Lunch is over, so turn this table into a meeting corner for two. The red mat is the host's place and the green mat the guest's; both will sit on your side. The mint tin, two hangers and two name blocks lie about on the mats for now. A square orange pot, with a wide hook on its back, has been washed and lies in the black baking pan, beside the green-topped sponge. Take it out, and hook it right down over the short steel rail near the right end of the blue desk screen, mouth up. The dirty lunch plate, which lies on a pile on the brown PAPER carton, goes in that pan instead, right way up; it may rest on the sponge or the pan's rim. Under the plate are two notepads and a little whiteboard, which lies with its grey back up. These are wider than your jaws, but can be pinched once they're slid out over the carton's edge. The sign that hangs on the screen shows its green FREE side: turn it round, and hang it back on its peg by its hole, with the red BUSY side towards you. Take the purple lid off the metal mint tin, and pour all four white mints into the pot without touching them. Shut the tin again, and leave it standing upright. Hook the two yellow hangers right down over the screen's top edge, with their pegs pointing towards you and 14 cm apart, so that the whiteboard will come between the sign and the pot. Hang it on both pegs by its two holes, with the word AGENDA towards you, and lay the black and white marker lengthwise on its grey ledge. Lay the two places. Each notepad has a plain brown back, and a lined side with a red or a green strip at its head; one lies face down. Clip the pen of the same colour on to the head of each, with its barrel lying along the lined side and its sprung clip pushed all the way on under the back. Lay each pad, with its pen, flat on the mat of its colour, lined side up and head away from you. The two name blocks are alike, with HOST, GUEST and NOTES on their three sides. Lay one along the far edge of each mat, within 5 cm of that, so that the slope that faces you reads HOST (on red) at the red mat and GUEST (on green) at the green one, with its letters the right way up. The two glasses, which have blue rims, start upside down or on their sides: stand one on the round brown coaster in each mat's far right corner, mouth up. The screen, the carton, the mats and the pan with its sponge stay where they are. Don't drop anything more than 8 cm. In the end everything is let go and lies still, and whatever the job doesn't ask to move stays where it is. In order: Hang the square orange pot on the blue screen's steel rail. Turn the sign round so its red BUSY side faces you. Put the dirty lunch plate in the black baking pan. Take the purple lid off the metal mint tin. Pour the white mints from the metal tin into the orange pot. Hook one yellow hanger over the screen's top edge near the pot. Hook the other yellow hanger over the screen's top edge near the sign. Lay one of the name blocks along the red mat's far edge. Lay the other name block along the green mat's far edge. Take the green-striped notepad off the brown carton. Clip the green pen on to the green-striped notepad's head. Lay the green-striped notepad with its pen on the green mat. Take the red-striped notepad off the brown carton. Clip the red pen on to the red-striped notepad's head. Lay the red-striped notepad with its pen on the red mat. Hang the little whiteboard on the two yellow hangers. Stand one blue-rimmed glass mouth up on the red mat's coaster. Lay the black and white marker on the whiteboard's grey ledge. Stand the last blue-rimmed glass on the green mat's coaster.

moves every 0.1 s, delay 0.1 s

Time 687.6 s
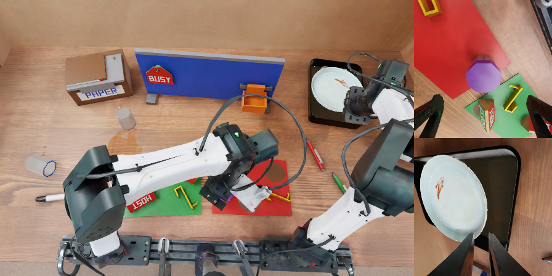C563 R611673366510587548485549414018 L514674299501600500440501420094

L496515499500500501500
L492530497499500503500
L490537496498500504500
L489536496498500504500
L492530497499500503500
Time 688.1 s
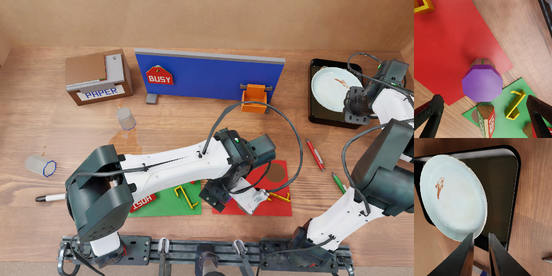C563 R611673366510587548485549414018 L514682299500600499440500420094

L492526497
L492523497
L492522498
L497513500500500501500
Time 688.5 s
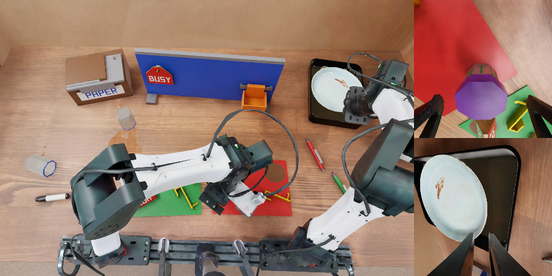C563 R611673366510587548485549414018 L514687299500600499440499420094

L501506502500500500500
L500503502
L500503502
L501502502
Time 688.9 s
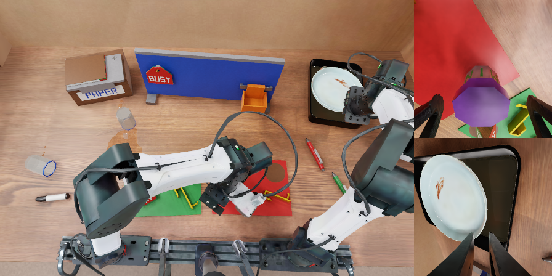C563 R611673366510587548485549414018 L514688299500600499440499420094

L501502502
L501502502
L501501502
L501501502
L500501502
L500501502
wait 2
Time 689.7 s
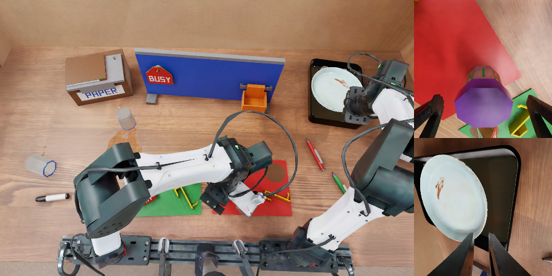C563 R611673366510587548485549414018 L514688300500600499441499420094

L500500500500500500460
L499500500500500500460
L499500500500500500460
L499500500500500500460
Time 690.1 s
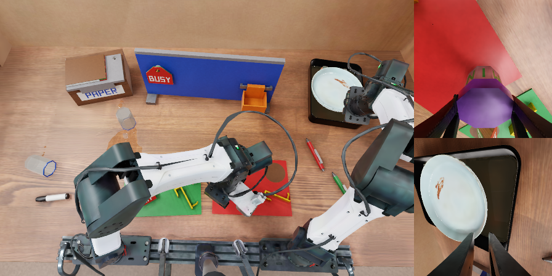C563 R611673366510587548485549414018 L514688300500600499441500420054

L499500500500500500460
L499500500500500500460
L499500500500500500460
L499500500
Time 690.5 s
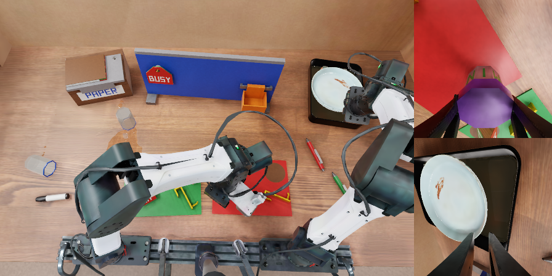C563 R611673366510587548485549414018 L514688300500600499441499419054

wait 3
R492510489497492500540 L502488501503500496490
R483518479493484500540 L504476503505500492490
R472520470492470499540 L505461503507500488490
R465518465492460497534 L505449503509500485490
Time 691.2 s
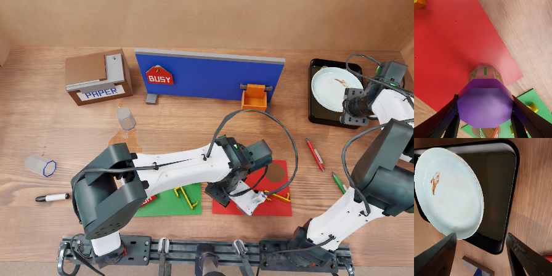C563 R607677363504590544494544411068 L516684301506600502441505419054

R463508466497452496523 L499437511511497483490
R462503468500449496507 L491430519511493483490
R456504468503445497500 L475430529511487486490
R451506469505442498500 L466432535510483488490
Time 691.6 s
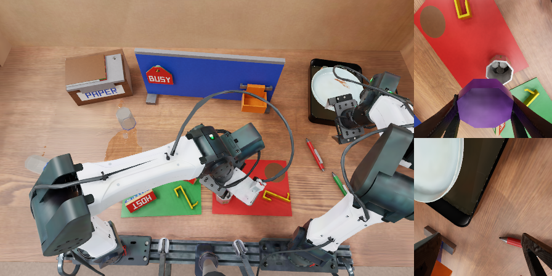C563 R596679354486592537535540415090 L513665307523596513450523417054

R451507467507442499500 L461434538510482489490
R453506466509443500500 L459437538510481490490
R453505465511443502500 L466448531509485492490
R454504465513444503500 L474459524507488493490
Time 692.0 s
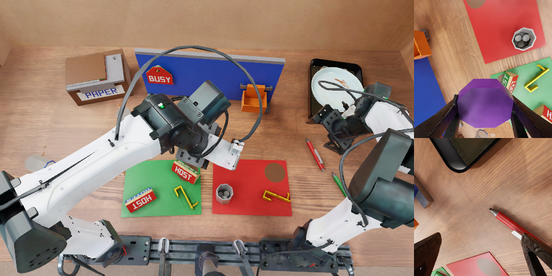C563 R584681344467590528572543446090 L500647321529592526472534410054

R454504465516445505500 L486475512505494496490
R453504464518445507500 L494484504503497498490
R453504462519446509500 L499487498
R453504461521447510500 L499487498
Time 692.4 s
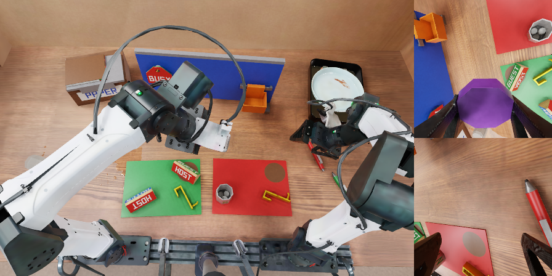C563 R571682335450585517586551494090 L497644324529591530477536410054

R453503461523449512500 L499488498
R453502460525450514500 L499488498
R453502460527452516500 L500489498
R453502459528454518500 L500492499
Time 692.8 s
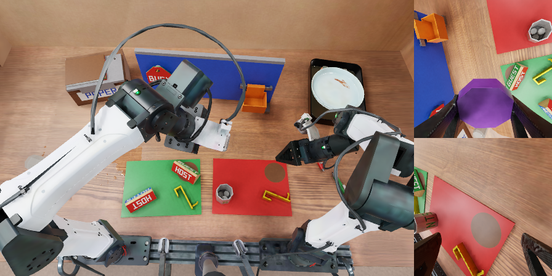C563 R558684324436577505571556543090 L497641324530590531478538410054

R454504459529456520500 L499496499
R454506459530458522500 L499500500
R454505458531460524500
R454505457532462525500
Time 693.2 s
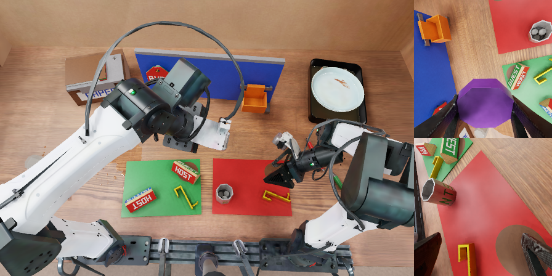C563 R545686314425565493534547582090 L497640324530590531478539410054

R454504457532466526500
R455503456532468527500
R464497470529476524500 L499509499498500501490
R473492484527483521500 L499517498496500503490
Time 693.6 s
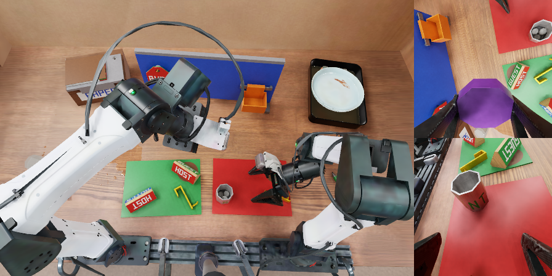C563 R532688304417553485494519598090 L497640324530590532478539410054

R484492492518491516500 L499517497496500503490
R489494489508495511500 L499517497496500503490
R493497488503498507500 L499516498496500503490
R495499487500499505500 L499515499496500502490
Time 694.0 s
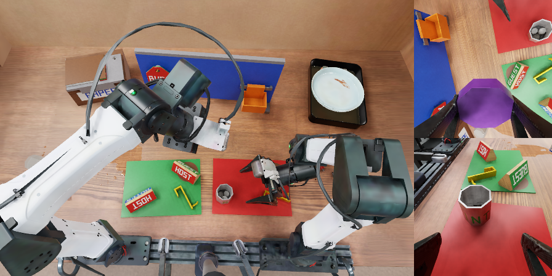C563 R529686305413547487486501599090 L497641324530590531478538410054

R496500487499499504500 L499514499496500502490
R496499488498499504500 L500512499497501502490
R496499491 L502508499
R498499495 L502505500
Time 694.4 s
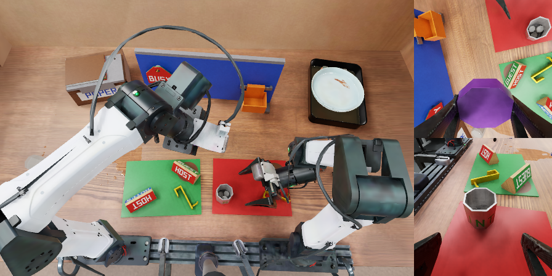C563 R528686302412545487485501599090 L496644323527592529477535409054

R499500497 L502502500
hold
hold
hold
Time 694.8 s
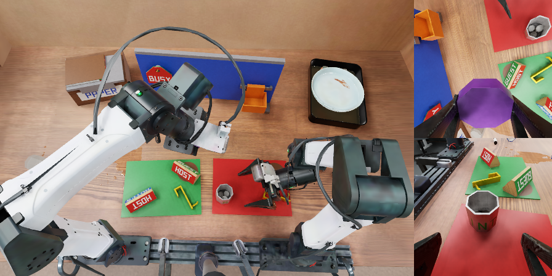C563 R528686302411544486485501599090 L496644324527592529477535409054

R492503499
R484505499500501499500
R481506498498502499500
R482504497494503499500
R485504498492504500500
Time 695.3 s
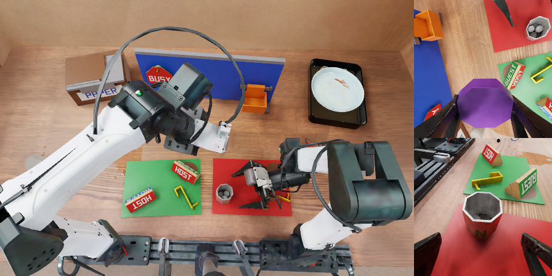C563 R522689301412545486482495598090 L496644324527592528477535409054

R486504498492504500500
R488503498493504500500
R488502498493503499500
R490501499494503499500
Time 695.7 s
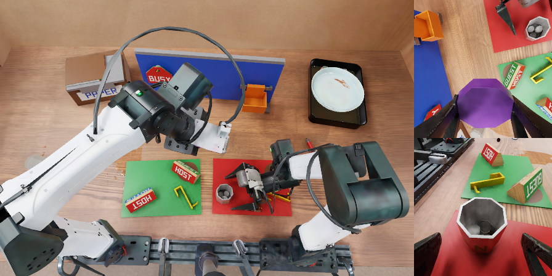C563 R518691300411544486483497599090 L496644323528592528477535409054

R491500501496503499500
R494502500496502499500
R496502500497501499500
R498502501
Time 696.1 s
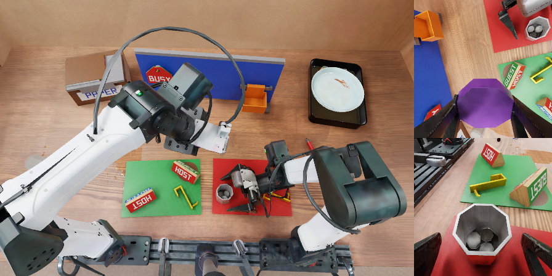C563 R515692300411544485484499599090 L496644323528592528477535409054

R499502501
R500502500
R500502501
R500502501
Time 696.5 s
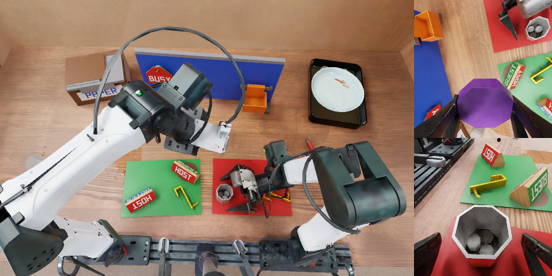C563 R515692300411544485484500599090 L496644323528592528477535409054

R500502501
R500502501
hold
R500501501499501500460
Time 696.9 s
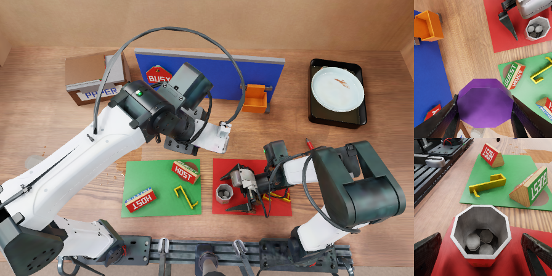C563 R515692300411544485484501599090 L496644323528592528477535409054

R500501501500501500460
R501501500500500500460
R501500499500500499460
R500500500500500500460
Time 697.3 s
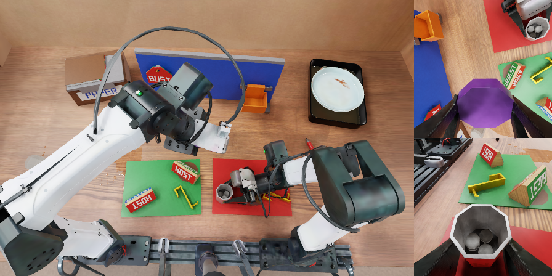C563 R515692300411544486485501599046 L496644323528592528477535409054

R500500501501500500460
R500500500500500500460
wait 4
R499482506502500500490 L489503497505497497490
R497465512503500500490 L478506494509494493490
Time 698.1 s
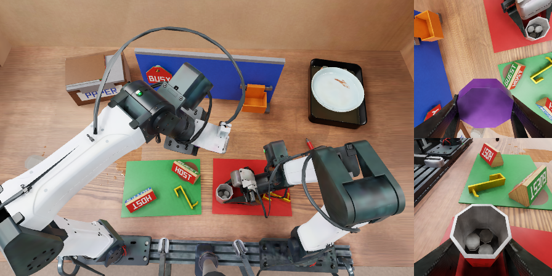C563 R515692299412544484485505599046 L497646324529591529477536410054

R504451531509505496490 L460494489518490487490
R511444549515510492490 L449477491527486481490
R523454563516517483490 L453472491526487482490
R532464574517522475490 L461477492520489486490
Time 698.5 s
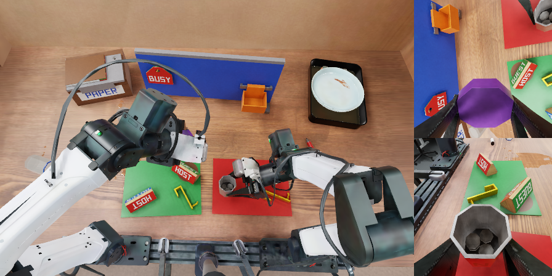C563 R518678307415552492492502600046 L483642321541574553497560420054

R538475579513525469490 L478490496510493493490
R542480580511527465490 L489497498504497497490
R541480579511527464490 L497498500
R540480577511527464490 L497497500
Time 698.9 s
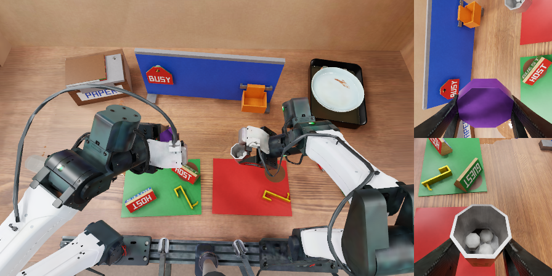C563 R529670329437576516513490599046 L478641321542567561504566425054

R542478577511528464490 L498496500
R544475578512529463490 L498496500
R545474579513529463490 L498496499
R547473578514530464490 L499497499
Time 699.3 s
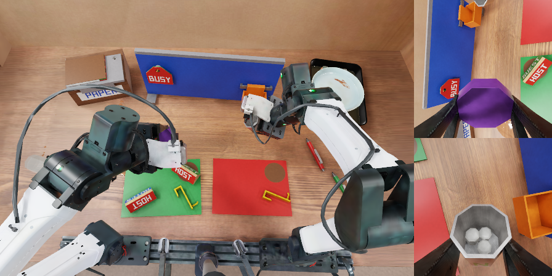C563 R540666352474591533530476592046 L478640321542567562505566425054

R545483571512525472490
R542491564511521480490
R525498545507511483490
R510498532505503482490
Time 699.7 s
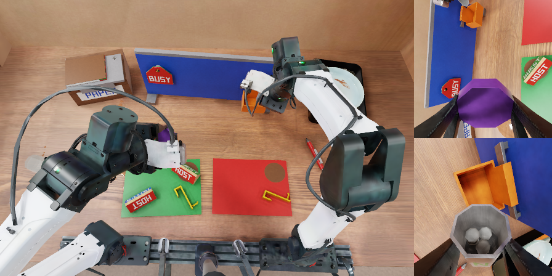C563 R550667369502592539538463585046 L478640321542566562505566425054

R505493518505501482490 L500494501501500500490
R503489508505501481490 L501488502502500499490
R505487506505501486490 L501488502
R507486509505502491490 L501488502
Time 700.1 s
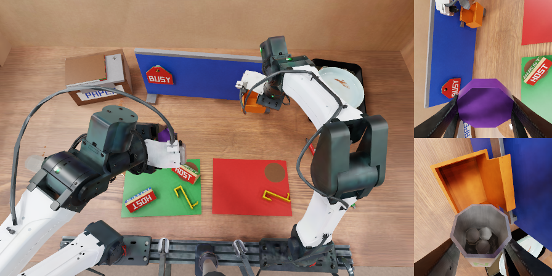C563 R549668370515591538532459585046 L478640321542566562505566425054

R508487510505502494490 L501488502
R506487510505501496490 L501488502
R505487510505501496490 L500491502
R504487510505501497490 L500496501
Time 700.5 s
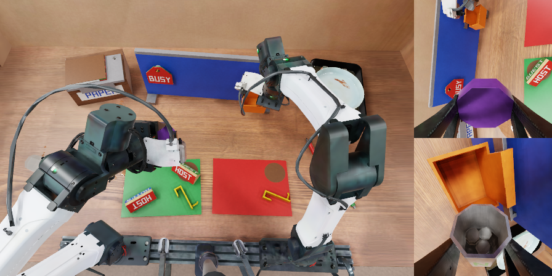C563 R551668370518590539531457585046 L478636321543564564506568427054

R503489509504501498490
R502493506503500499490
R501497503
R501499502
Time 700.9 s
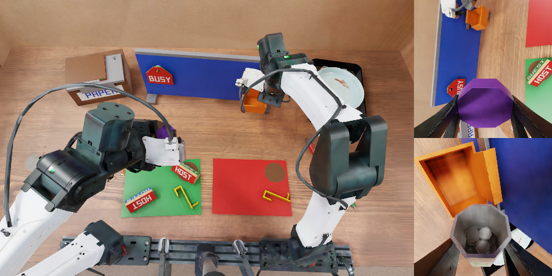C563 R551665372520589542531454583046 L478636321543564564507568427054

hold
hold
R500499501500500496490
R499499501500500492490
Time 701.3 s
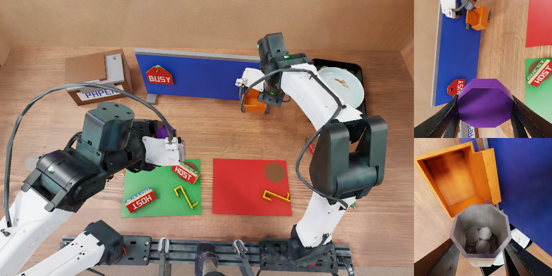C563 R552665373521588542530453583046 L478636321543564564507568427054

R498500501499499486490
R496501499498498481490
R497501499498498478490
R500500500499498476490
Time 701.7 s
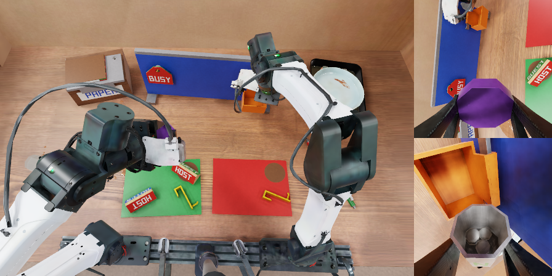C563 R550666373533585541521451585046 L478636321543564564507568427054

R501498500499499476490
R502496500499499475490
R501495501500499475490
R500495501500498474490
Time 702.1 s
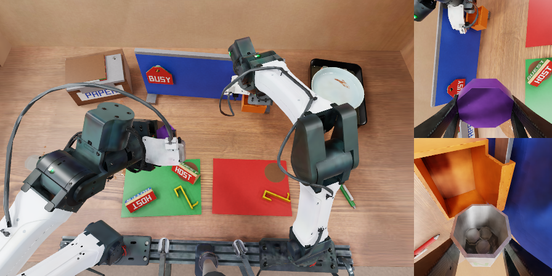C563 R548666374551576540507450587046 L478636321543564564507568427054

R500495500500499474490
R499495500501500475490
R499494501502500475490
R499494501503499475490
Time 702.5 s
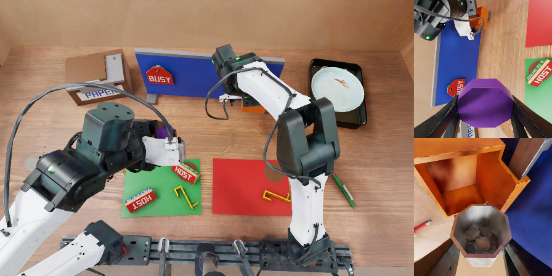C563 R547666374567563539492454588046 L478636321543564564507568427054

R500494501502499478490
R500494500501499481490
R501493500502500487490
R501494500503500492490
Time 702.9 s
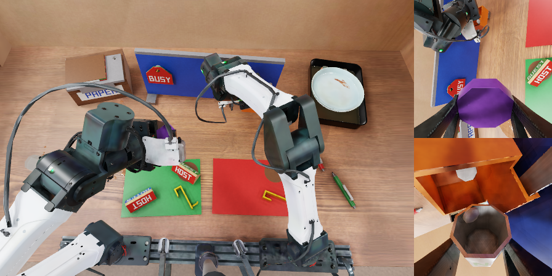C563 R546666374576551539482458589046 L478636321543564564507568427054

R501495500503500495490
R500496499501500496490
R500497498501500497490
R500498499
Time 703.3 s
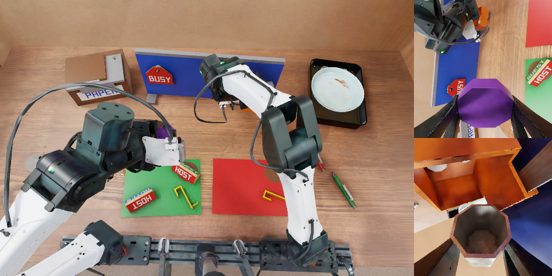C563 R546665375578548540481457588046 L478636321543564564507568427054

hold
hold
R500501499
R500502498
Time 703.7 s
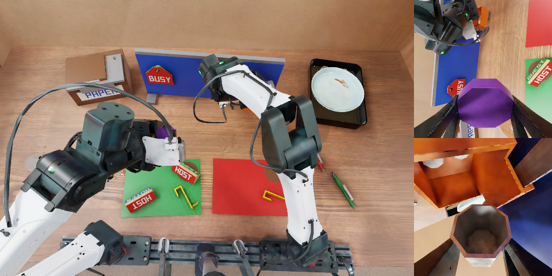C563 R546664375578547541481456588046 L478636321543564564507568427054

R500502499
R501502499
R501502499
R501502499
R501502499
R509504497498501509490 L484491499502492499490
R517506494497503519490 L468481498503484498490
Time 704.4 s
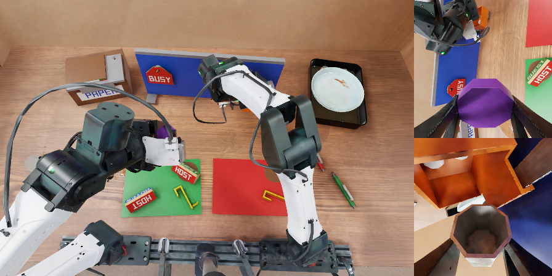C563 R546665375578547541481456587046 L477636321542565563507568427054

R519504492498503533490 L447479495503474498490
R518491493502505545490 L432478492504467498490
R513488493504505553490 L426483490503465500490
R505494492504504556490 L427486489502466500490
